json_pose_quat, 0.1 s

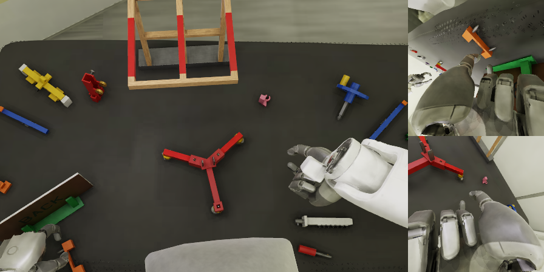R 422 -154 126, 53 67 -52, 63 10 77, 23, tips -48 -75 196, -45 -104 196, -28 -73 100, -8 -77 94, 10 -85 84. L 224 364 45, 12 -25 -96, 87 49 -2, 30, tips -50 73 194, -48 111 192, -28 77 99, -7 79 94, 11 85 83. Camera 170 35 1015, 32 1 -95, 2 -100 0
{"right": {"position": [0.422, -0.154, 0.126], "rotation": [0.057, 0.462, 0.740, 0.485], "gripper": 0.023, "thumb": [-0.048, -0.075, 0.196], "index": [-0.045, -0.104, 0.196], "middle": [-0.028, -0.073, 0.100], "ring": [-0.008, -0.077, 0.094], "little": [0.010, -0.085, 0.084]}, "left": {"position": [0.224, 0.364, 0.045], "rotation": [0.113, 0.500, 0.855, -0.078], "gripper": 0.030, "thumb": [-0.050, 0.073, 0.194], "index": [-0.048, 0.111, 0.192], "middle": [-0.028, 0.077, 0.099], "ring": [-0.007, 0.079, 0.094], "little": [0.011, 0.085, 0.083]}}

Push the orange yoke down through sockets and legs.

{"right": {"position": [0.422, -0.153, 0.126], "gripper": 0.026, "index": [-0.044, -0.103, 0.195], "middle": [-0.028, -0.073, 0.099]}, "left": {"position": [0.225, 0.362, 0.038], "rotation": [0.114, 0.500, 0.855, -0.077], "gripper": 0.032}}
